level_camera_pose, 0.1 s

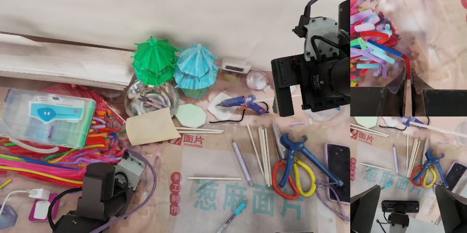R 242 495 251, -11 89 44, 98 2 22, 87. L -129 763 114, 27 82 51, 87 2 -48, 5. Camera 798, 0 91 41, 100 0 0
R561624313489589544598502522087 L468691278527582551587502452005

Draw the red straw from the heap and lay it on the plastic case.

L468691278527582551588501452003
